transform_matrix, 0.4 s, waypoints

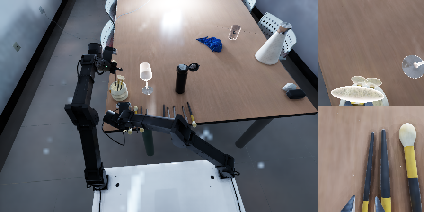R 320 191 54, 63 10 -77, -1 -99 -13, 19. L 562 229 224, 61 -29 -74, -43 -90 0, 7. Camera -179 22 881, 57 -3 -82, -8 -100 -2
right matrix: 0.779 -0.005 0.627 0.320 -0.084 -0.992 0.096 0.191 0.621 -0.128 -0.773 0.054; gripper: 0.019
left matrix: 0.664 -0.431 0.612 0.562 -0.318 -0.903 -0.290 0.229 0.677 -0.002 -0.736 0.224; gripper: 0.007

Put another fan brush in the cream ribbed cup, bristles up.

right matrix: 0.772 -0.003 0.635 0.320 -0.056 -0.996 0.063 0.188 0.633 -0.084 -0.770 0.049; gripper: 0.018
left matrix: 0.680 -0.420 0.601 0.563 -0.308 -0.908 -0.285 0.229 0.665 0.009 -0.747 0.222; gripper: 0.000
